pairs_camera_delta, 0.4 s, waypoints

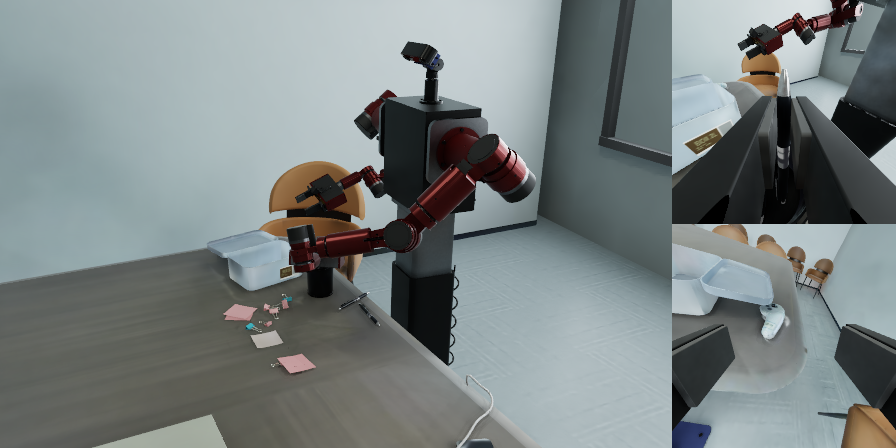R -121 -71 2383, -87 47 -16, -43 -55 71, 78. L -37 85 1945, 17 -10 98, 98 6 -16, 9. Camera 890, 0 -94 -34

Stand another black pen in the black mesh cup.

L: position x=+0 y=+1 z=+1 rotation rx=-0.2 ry=+0.6 rz=-0.2 grip=+25
